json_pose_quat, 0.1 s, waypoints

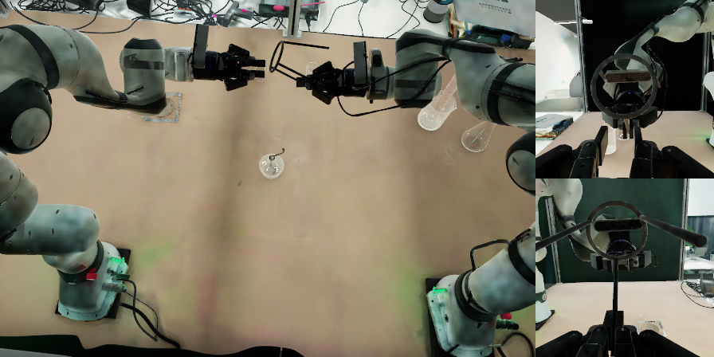R 474 -20 338, -2 100 -7, 100 2 -1, 6. L 475 88 379, 3 -100 -2, -100 -3 -2, 31. Camera -230 22 1211, 43 2 -90, 9 -100 2
{"right": {"position": [0.474, -0.020, 0.338], "rotation": [0.488, -0.513, -0.521, -0.476], "gripper": 0.006}, "left": {"position": [0.475, 0.088, 0.379], "rotation": [0.483, 0.507, -0.501, 0.509], "gripper": 0.031}}

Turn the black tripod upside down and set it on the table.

{"right": {"position": [0.468, -0.080, 0.339], "rotation": [0.488, -0.512, -0.522, -0.477], "gripper": 0.000}, "left": {"position": [0.460, 0.106, 0.353], "rotation": [0.444, 0.555, -0.535, 0.457], "gripper": 0.055}}
